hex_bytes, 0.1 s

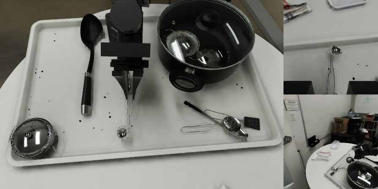R -31 493 249, -2 60 -80, -100 0 3, 13. Camera 539, 0 89 45, 100 1 0

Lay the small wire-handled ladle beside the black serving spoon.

7FD8018057FC8037F8FFF
